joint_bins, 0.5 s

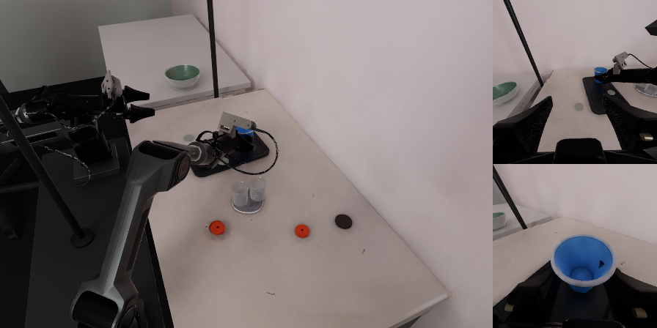R joints 47 140 -92 23 -22 -20, 455 158 56, 73 58 -35, 62 -78 0, 58. L joints -2 -1 1 5 17 -7, 184 294 165, 97 0 -26, 0 -100 0, 94. Camera 142 -600 702, 29 67 -69, 92 -39 0

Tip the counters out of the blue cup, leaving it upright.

128 132 130 123 122 133 109 128 128 128 128 128 128 255
